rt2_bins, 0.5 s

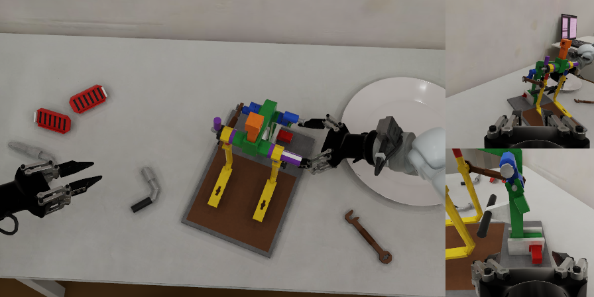R 614 -113 60, 26 80 -54, 95 -31 0, 88. L 441 252 241, 54 -76 -37, -77 -62 16, 34. Camera 113 -1 1092, 42 3 -91, 8 -100 0

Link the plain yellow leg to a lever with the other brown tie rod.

0 135 147 114 128 128 128 1 128 128 128 128 128 128 156
